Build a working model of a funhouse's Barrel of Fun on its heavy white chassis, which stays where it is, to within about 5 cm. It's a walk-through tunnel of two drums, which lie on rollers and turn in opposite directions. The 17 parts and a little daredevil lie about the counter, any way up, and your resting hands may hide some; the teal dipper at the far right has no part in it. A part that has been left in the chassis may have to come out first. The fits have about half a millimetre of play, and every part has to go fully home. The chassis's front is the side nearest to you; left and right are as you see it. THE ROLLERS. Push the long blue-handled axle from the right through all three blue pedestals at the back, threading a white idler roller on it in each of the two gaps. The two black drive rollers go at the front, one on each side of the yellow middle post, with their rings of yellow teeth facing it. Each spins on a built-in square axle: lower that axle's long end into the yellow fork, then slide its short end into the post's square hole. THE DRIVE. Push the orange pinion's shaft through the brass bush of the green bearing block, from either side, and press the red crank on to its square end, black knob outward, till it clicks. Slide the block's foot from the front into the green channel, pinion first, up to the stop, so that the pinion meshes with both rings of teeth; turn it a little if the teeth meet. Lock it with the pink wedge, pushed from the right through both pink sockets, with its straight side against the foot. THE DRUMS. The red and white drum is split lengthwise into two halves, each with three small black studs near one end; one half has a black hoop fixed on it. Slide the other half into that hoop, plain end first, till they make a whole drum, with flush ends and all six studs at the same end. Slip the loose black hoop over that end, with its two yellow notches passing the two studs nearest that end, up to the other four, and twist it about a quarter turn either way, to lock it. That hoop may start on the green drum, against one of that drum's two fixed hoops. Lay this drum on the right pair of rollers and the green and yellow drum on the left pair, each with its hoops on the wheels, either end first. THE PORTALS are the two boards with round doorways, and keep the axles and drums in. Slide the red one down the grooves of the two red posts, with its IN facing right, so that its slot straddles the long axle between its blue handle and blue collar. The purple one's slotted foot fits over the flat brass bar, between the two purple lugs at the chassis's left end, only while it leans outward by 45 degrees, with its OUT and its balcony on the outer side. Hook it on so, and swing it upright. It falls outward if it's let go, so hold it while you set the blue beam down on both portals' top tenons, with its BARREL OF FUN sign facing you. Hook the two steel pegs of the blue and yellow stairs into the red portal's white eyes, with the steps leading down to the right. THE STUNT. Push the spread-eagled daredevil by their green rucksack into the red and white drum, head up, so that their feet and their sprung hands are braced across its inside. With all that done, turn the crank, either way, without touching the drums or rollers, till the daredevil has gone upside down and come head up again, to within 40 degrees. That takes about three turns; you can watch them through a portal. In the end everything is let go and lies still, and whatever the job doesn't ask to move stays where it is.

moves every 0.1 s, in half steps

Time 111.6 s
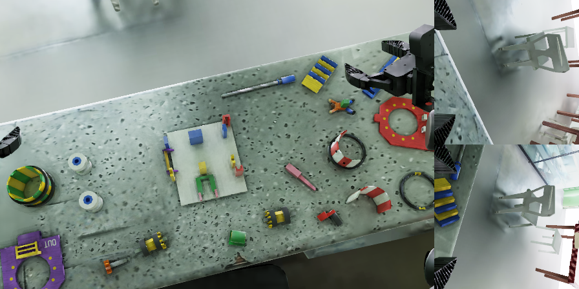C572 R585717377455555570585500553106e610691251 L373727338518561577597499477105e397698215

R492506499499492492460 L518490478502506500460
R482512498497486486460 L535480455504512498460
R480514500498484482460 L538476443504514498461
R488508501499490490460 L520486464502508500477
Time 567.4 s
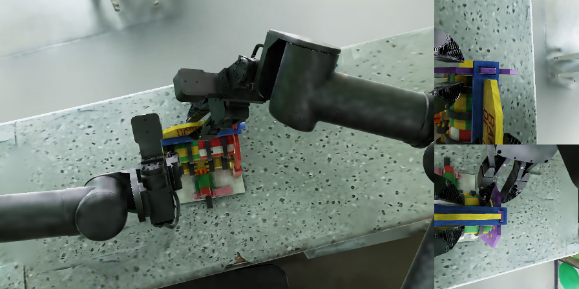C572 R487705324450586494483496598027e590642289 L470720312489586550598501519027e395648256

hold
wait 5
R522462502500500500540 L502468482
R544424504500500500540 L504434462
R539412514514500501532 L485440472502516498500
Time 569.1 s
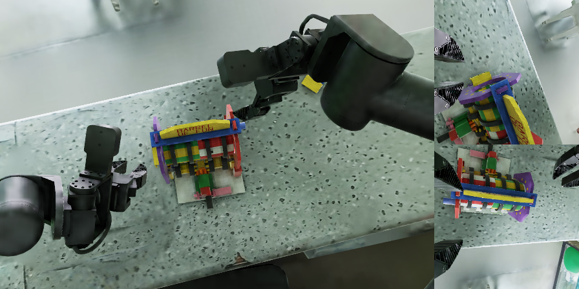C572 R509688336455589513476474593067e605634280 L455709304513585551598499478027e378637229

R560500542511494491500e522508484 L456496500502522500500
R562500546511496491500e522512484 L456496500502522500500
R560502542509494491500 L456492502502520500500
R560500542509492489500 L456492500502520500500
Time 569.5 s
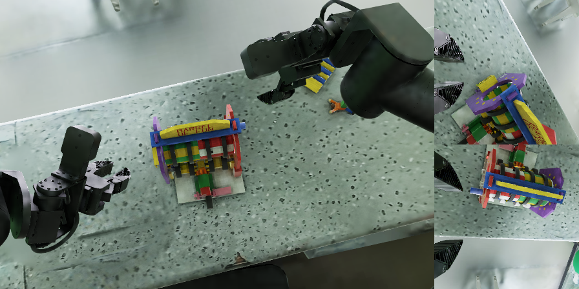C572 R522688345461590518468469590067e609635277 L448709302522585548592499461027e375638220

R562502544509494489500 L458492500502522498500
R560498546509494489500 L458494500502522498500
R562500544509492487500 L456494500504520500500
R562498544509492487500 L456494498502520500500
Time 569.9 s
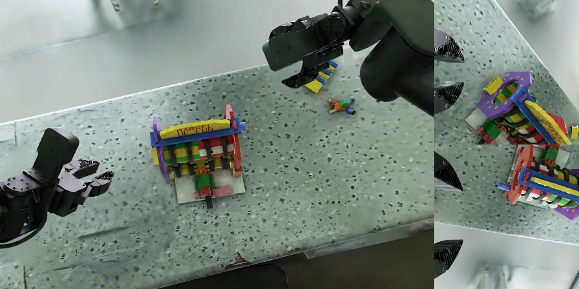C572 R534688354468592522459466585067e610635276 L440708301531584545583498445027e373639213

R562498544508492485500 L458494498502522500500
R562498546508492485500 L458494500502522500500
R560498546508490485500 L458494498502520500500
R560500544506490482500 L458494498502520500500
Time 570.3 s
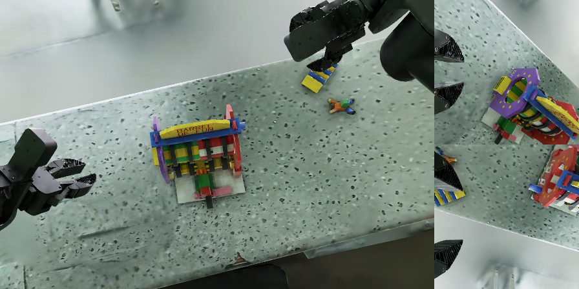C572 R547688363478594525449467579067e609634277 L432707300539583539572499431027e372641207

R560498544506490482500 L460496496502522498500
R558498544506490482500 L460498496502522498500
R560500544504490480500 L456500494502522500500
R558502544502488478500 L456500494500522500500
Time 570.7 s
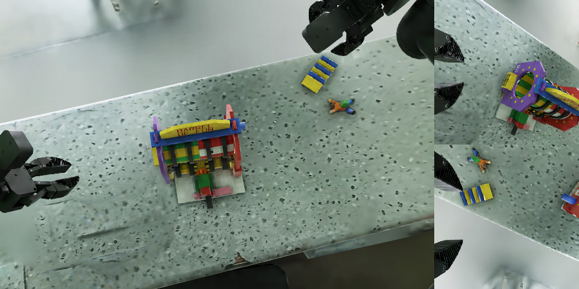C572 R559689372489596527438473573067e605634280 L425706299546583533558500419027e372643201

R554500543502488480500e467504525 L460502496500520498500
R550518539502490480500e468510523 L454502496502524498500
R545540535502490480500 L444502493500528498500
R526534519499492486500 L458502496500518500500
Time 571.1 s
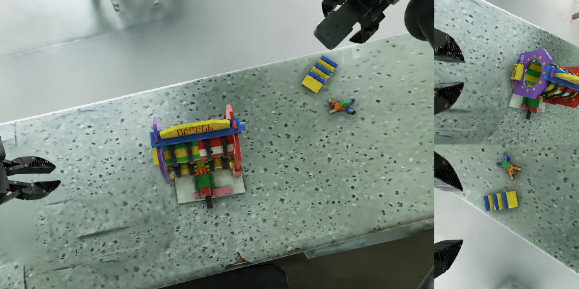C572 R569693379501596528428481567067e599635284 L416706298552582524542500409027e372644199

R511544507499496492500 L480504500
R506560505501496490500
R506570501497496490500
R498570498497494492500
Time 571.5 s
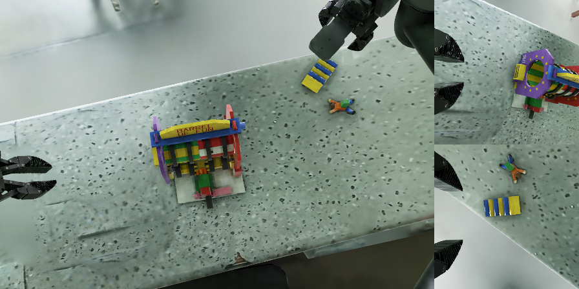C572 R570704381506596528425486565067e597638286 L415706298552582523540500409027e372644199

R500572500499494490500
R500578496497496490500
R496576496497496490500
R500576498499494490500
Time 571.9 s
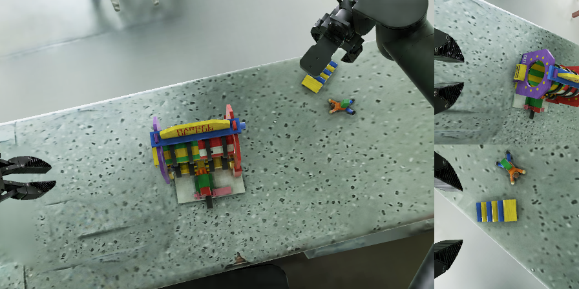C572 R570719381512595528422492562067e595643287 L415706298552582523541500409027e372644199

R500570498499496492500
R502546496499498494500
R500536498499498494500
R500534502e487524505
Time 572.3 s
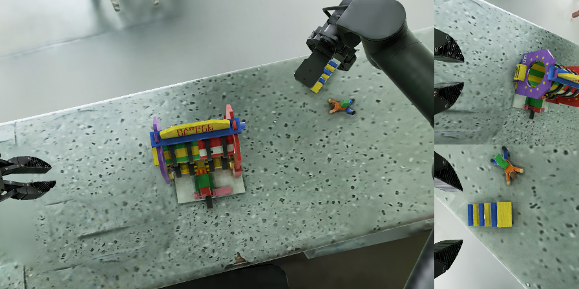C572 R571729381516595527421496561067e592646289 L415706298552582523541500409027e372644199

R498536500498498496500e487524505
R496530498
R496522500500498498500
R500518500
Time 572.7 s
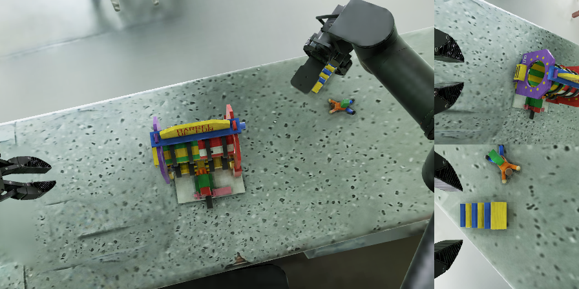C572 R570734380518595527420498560067e591650289 L415706298552582523541500409027e372644199

R500516500500498498500
R500514500
R498516500498498498500
R498516500
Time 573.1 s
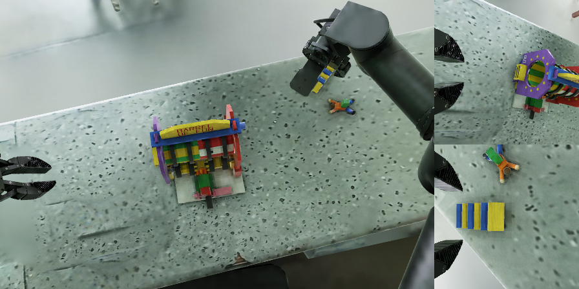C572 R570737380518595527419499559067e589651290 L415706298552582523541500409027e372644199

R498510500
hold
hold
hold
R505526509500502496500
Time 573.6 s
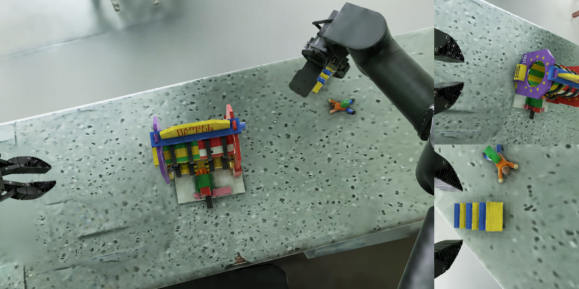C572 R571739381519594527419499559067e588652290 L415706298552582523541500409027e372644199

R511548515502504496500
R511554509500504496500
R512530505
R506522505
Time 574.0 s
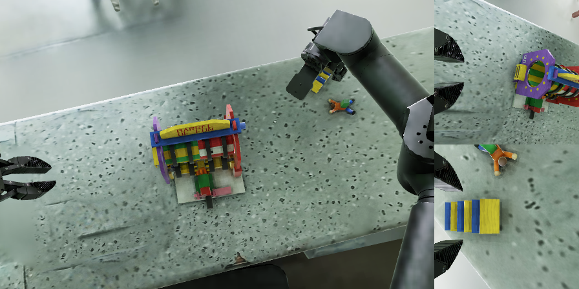C572 R572747383521594527420501560067e582656292 L415706298552582523541500409027e372644199

R505524509500502498500
R508528505
R504522504
R508516505500502498500
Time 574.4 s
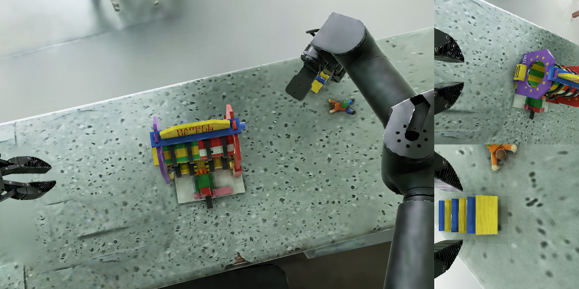C572 R573751384523594527421501561067e577659292 L415706298552582523541500409027e372644199

R504510502
R502510502
R504512504
R504514502
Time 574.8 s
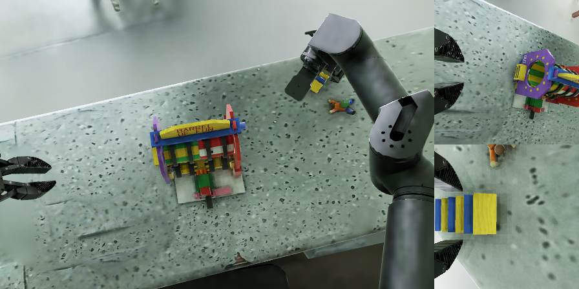C572 R574753385523593527421501561067e572661293 L415706298552582523541500409027e372644199

R506512503e482512500
R504506500
Re506502499
hold
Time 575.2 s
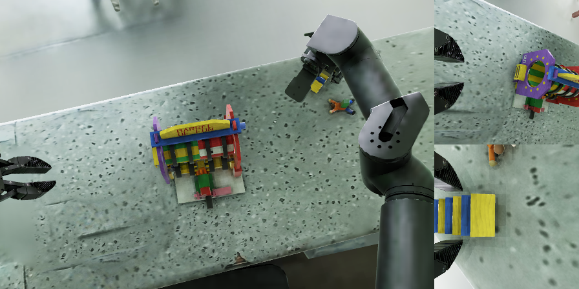C572 R574755385523593527421502561067e569662293 L415706298552582523541500409027e372644199

hold
hold
hold
hold
R502500500500500500460
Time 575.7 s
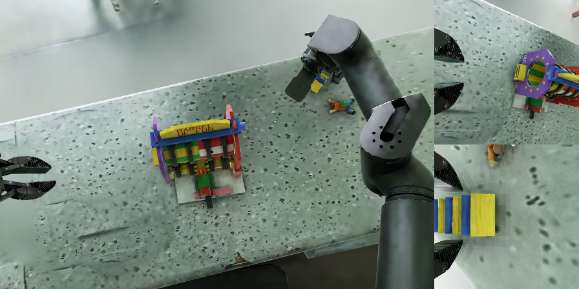C572 R574755385523593527421502561063e570662293 L415706298552582523541500409027e372644199

R500500500500500500460
R500500500500500500460
R500500502502500500460
R500500502502500500460
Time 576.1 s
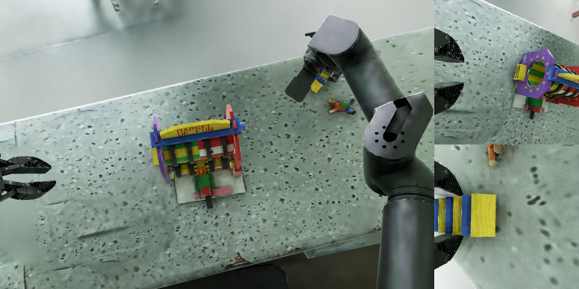C572 R574755385523593528421501562050e571662293 L415706298552582523541500409027e372644199

R498502500500500500460
hold
hold
hold
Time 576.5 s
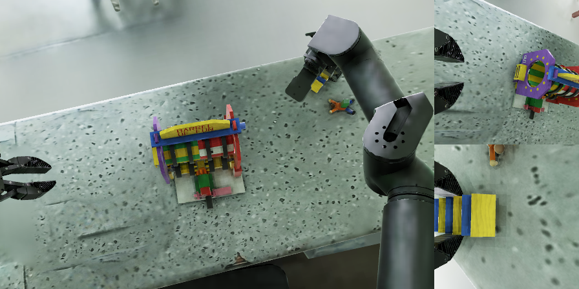C572 R575755386524593528422502562050e572662293 L415706298552582523541500409027e372644199

hold
R498476500
R498450500
R501432506
R499428508
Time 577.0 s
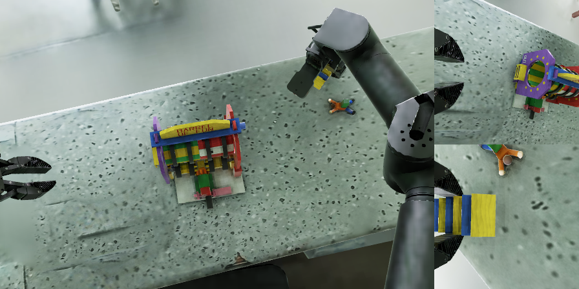C572 R574746385524593527421503562050e578657292 L415706298552582523541500409027e372644199

R497456506
R499480506
R502494502
R504496502
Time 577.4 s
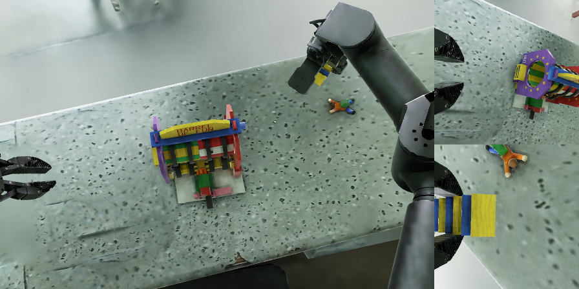C572 R574743385523593527421502561050e582655292 L415706298552582523541500409027e372644199

R504496502
R504496502
R504494502
R504494502
R484496480501508512490
R462496458501516526490
R471498465502510518490
R469500465502508518490
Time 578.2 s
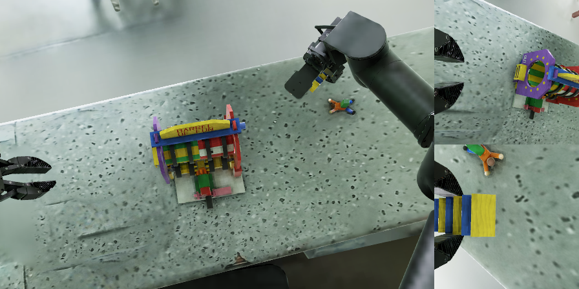C572 R568743379513595527427491567050e592655288 L415706298552582523541500409027e372644199

R456498454501514526490
R473498465500510518490
R469498465498510516490
R458498456498516522490
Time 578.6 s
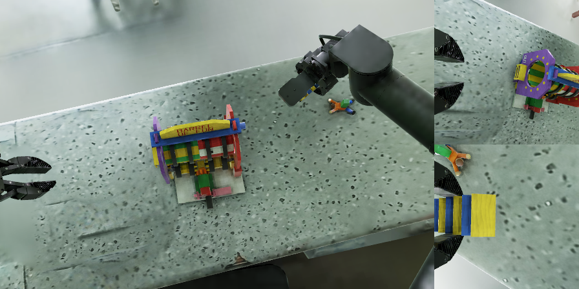C572 R561743370501597526436481574050e600656283 L415706298552582523541500409027e372644199

R469498463498512516490
R469498463496512516490
R458496454494518522490
R469498463494514516490
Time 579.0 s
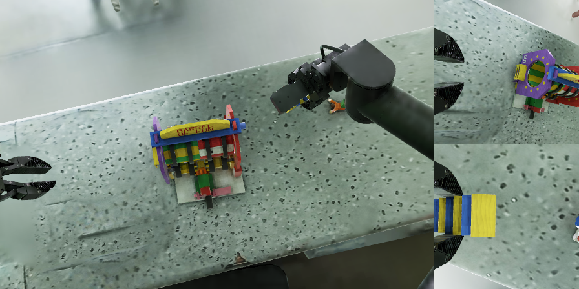C572 R553743361491597522447477581050e605657279 L415706298552582523541500409027e372644199

R468498461493512513490
R460498454488518515490
R466498460491514511490
R466498460491512511490e507516491
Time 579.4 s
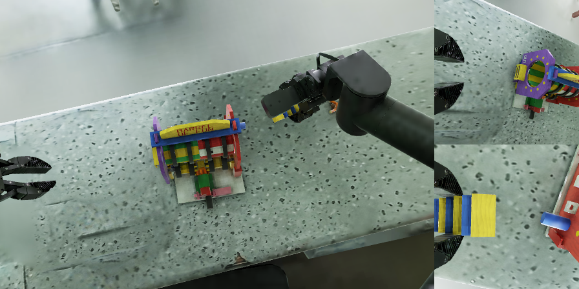C572 R546743353484597517458478588050e607658277 L415706298552582523541500409027e372644199

R460498452487518515490e507518491
R462498456489514513490
R464496458487512507490
R462498456483514504490
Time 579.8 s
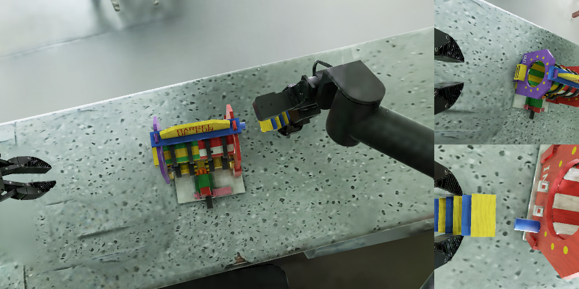C572 R538744343479597509470485594050e607661276 L415706298552582523541500409027e372644199

R458498458485512507490
R476496476492506503490
R484496482494506501490
R480496480492506501490
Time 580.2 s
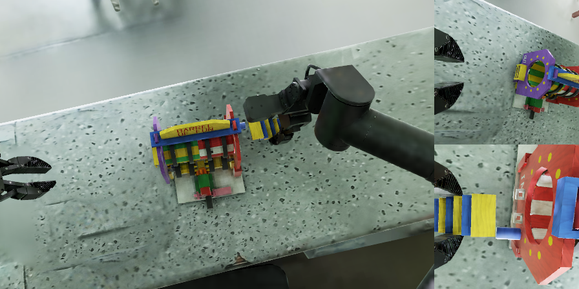C572 R533744337477597502476492597050e605662278 L415706298552582523541500409027e372644199

R478496480492504503490
R483498484494504501490
R487498487496504502490
R487496487496504502490
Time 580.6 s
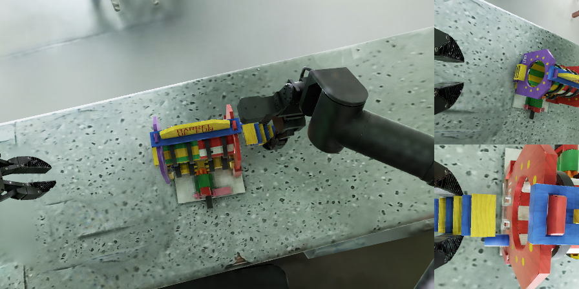C572 R530744333476597498479496598050e604663279 L415706298552582523541500409027e372644199

R489496491496504502490
R489496491496502502490
R489498491496504500490
R493498493
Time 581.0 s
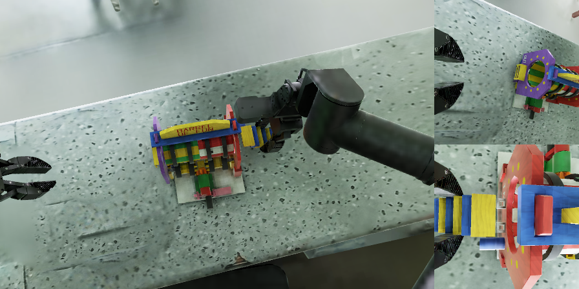C572 R528744331476597496481499598050e603663279 L415706298552582523541500409027e372644199

R494496497
hold
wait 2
R496502500500500502490
R492506499
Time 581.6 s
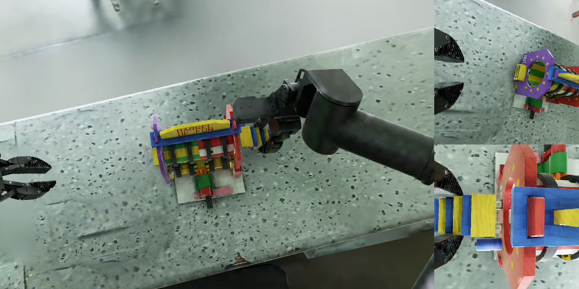C572 R527744331475597496481499598050e603663279 L415706298552582523541500409027e372644199

R490508499498498502490
R488508499
R490510499
R490510497498500502490
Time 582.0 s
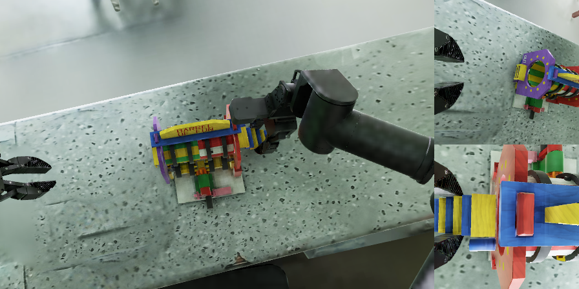C572 R525745331474596495480500598050e601664280 L415706298552582523541500409027e372644199

R494514497
R498516500
R500510500
R500510500
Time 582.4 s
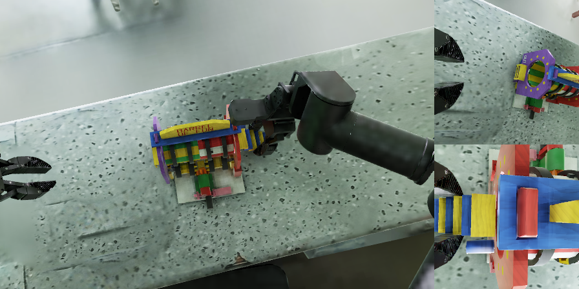C572 R524748331473596494481500598050e601665280 L415706298552582523541500409027e372644199

R500514500
R500512500
R502512500
R502514500
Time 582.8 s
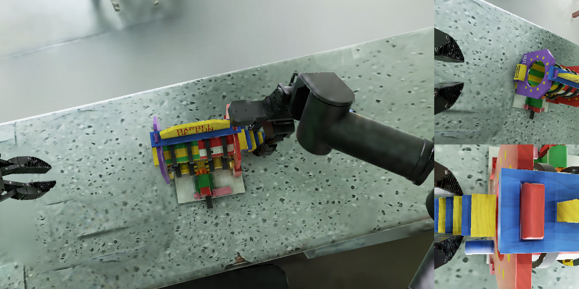C572 R524749331473596494481500598050e600666280 L415706298552582523541500409027e372644199

R502512500
R502512500
R500516500
R502512500
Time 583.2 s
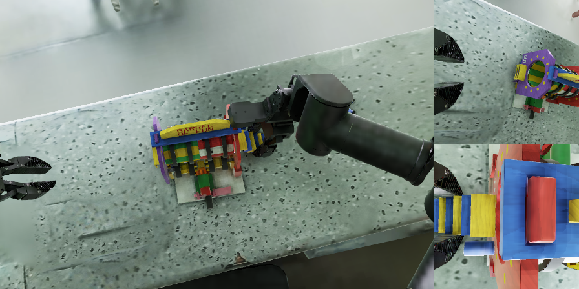C572 R524751331473596494480500598050e600667280 L415706298552582523541500409027e372644199

R500500500
hold
hold
hold
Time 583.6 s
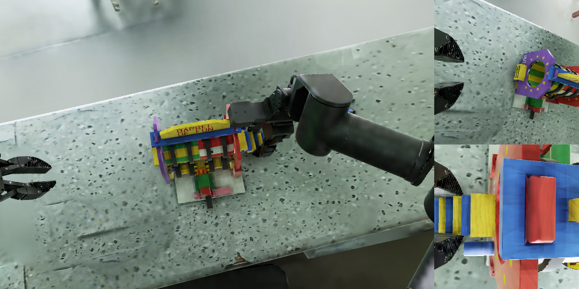C572 R524751331473596494481500598050e600667280 L415706298552582523541500409027e372644199

hold
R500502500500500500520
R500502500500500500520
R500502500500500500517
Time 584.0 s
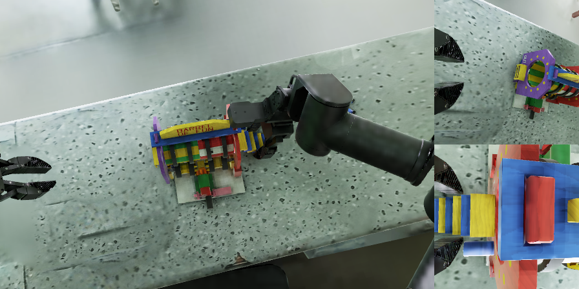C572 R524751331473596494481500598064e600667280 L415706298552582523541500409027e372644199

R500500500500500500507
hold
hold
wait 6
R508476503
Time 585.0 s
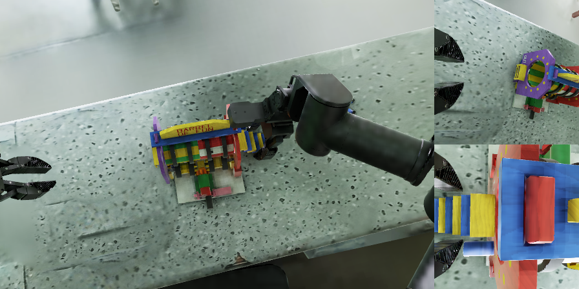C572 R524751331474596494480501598067e600666280 L415706298552582523541500409027e372644199

R514452503
R517438510
R517436510
R511460507
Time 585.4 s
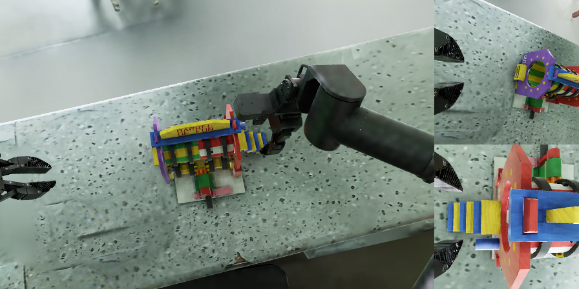C572 R527740331474596494480501598067e603662279 L415706298552582523541500409027e372644199

R503484506
hold
hold
R529498513500502496460
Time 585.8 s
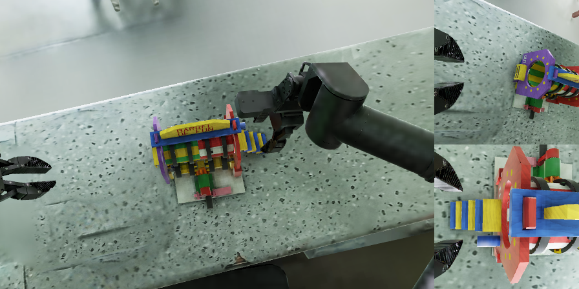C572 R528739332474596494480501598063e604661279 L415706298552582523541500409027e372644199

R556496526501504494460
R565496532503506492466
R565496530503506492484
R565496530501506492493
